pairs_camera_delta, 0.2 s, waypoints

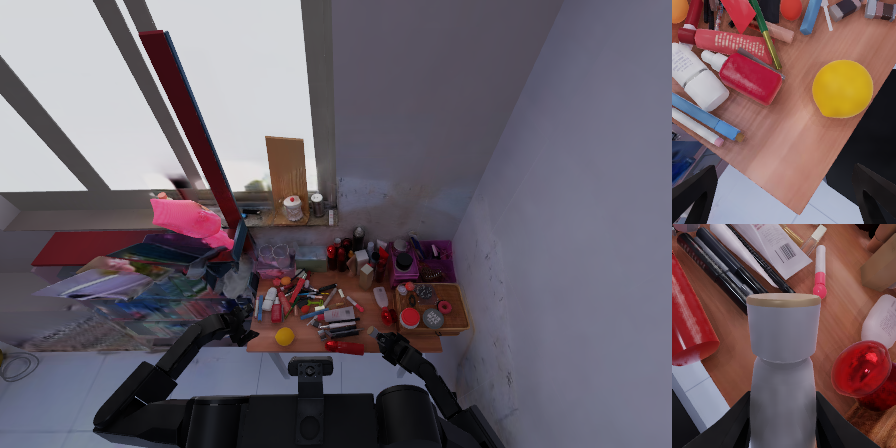R 180 443 1134, -42 -5 91, 58 -78 22, 37. L -323 388 1130, 49 27 83, 57 62 -53, 85. Camera 1241, -2 -64 -77

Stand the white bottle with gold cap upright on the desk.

R: position x=-2 y=-5 z=-13 rotation rx=+7.8 ry=-5.3 rz=+8.9 grip=-11 | L: position x=+0 y=+0 z=+0 rotation rx=+0.0 ry=+0.1 rz=+0.1 grip=+2
